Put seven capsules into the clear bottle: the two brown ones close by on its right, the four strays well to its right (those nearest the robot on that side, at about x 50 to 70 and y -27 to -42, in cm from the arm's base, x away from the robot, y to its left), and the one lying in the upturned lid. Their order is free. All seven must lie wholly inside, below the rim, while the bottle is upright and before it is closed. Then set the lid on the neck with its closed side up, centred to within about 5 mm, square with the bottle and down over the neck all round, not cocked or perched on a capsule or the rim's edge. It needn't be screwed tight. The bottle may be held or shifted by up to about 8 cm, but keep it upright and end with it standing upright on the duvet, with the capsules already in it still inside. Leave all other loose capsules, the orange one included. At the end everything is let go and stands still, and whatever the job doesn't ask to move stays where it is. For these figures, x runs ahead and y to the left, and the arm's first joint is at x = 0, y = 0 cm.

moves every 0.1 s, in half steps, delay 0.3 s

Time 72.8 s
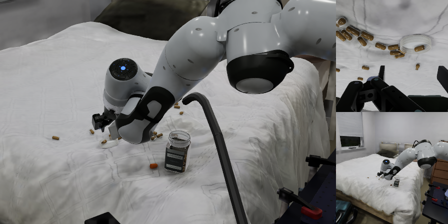C522 R460645574483573566410516459078e546547462

R474494508510514508500
R475492511511512506500
R477490511511512506500
R479488512509510505500
R484484511509508503500
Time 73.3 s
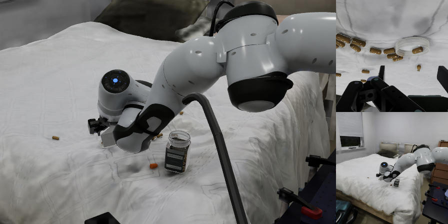C522 R457650575485571569407513466078e546555462

R486478510508506503500
R489474509506506502500e500494506
R489472507506506502500
R489472507506506502500
R490472505504506501500
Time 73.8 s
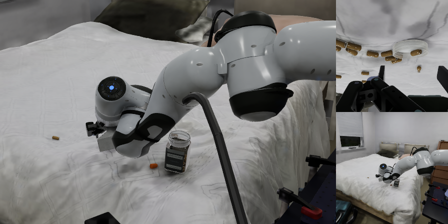C522 R456652576486569571406512469078e547560463

R491476503
R495482503
R498490499
R503496499
hold
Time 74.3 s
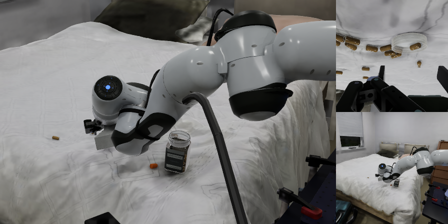C522 R454649577487567573405512471078e547560463

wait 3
R503500497
R503502497
R503502497
R503502497
R503502499
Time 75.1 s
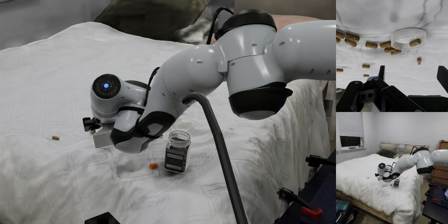C522 R454648577487567574405512472078e547559463

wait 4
R499516510
R496532520
R494546530
R487556538503496499500
R482558536504496499500
R480562529506496502500
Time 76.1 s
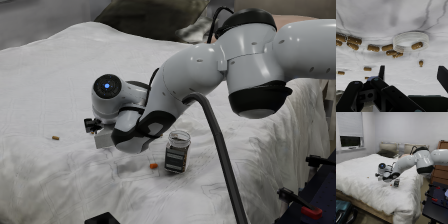C522 R455650577488568573405512473078e547560465

R480558516506496502500e517552556
R480552508506496502500e516544547
R480548502
R482542502
R485542501
